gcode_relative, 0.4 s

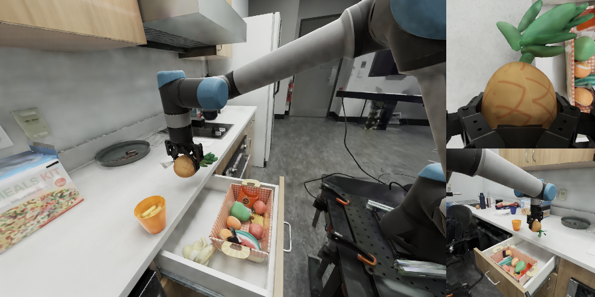R 691 86 289, 1 0 -100, -100 4 -1, 73. Camera 377 461 588, 37 -81 -45, -92 -39 -5

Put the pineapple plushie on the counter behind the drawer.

G91 G1 X77.6 Y0.2 Z-11.0 A0.0 B0.0 C0.0 S33.4
